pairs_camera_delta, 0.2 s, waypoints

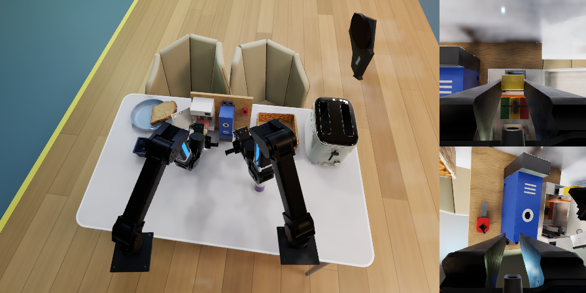R 85 -46 1118, -26 -61 75, -95 32 -8, 19. L -80 -50 1229, 15 -48 87, -99 -11 11, 26. Camera 1101, -3 -53 -84

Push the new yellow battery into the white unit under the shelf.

R: rotation rx=+0.0 ry=+0.0 rz=+0.0 grip=+1 | L: position x=-1 y=-1 z=+6 rotation rx=-0.6 ry=-0.6 rz=-0.1 grip=-26
